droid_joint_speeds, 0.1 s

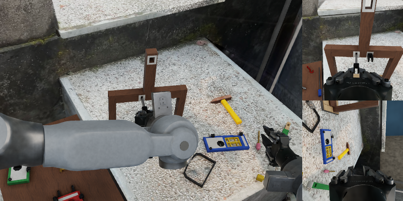R joints -132 1 89 119 -2 -27 -15, 578 -410 185, 94 0 -35, 35 0 94, 25. L joints 138 83 -102 -87 -147 -7 -78, 647 -70 199, 82 11 -57, 13 -99 1, 15. Camera 2 3 869, 71 -10 -69, -7 -100 7

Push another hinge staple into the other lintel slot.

[0.00, 0.00, 0.00, 0.00, 0.00, 0.00, 0.00, 0.74, -0.01, -0.04, -0.08, 0.04, -0.09, 0.15, 0.08, 1.00]
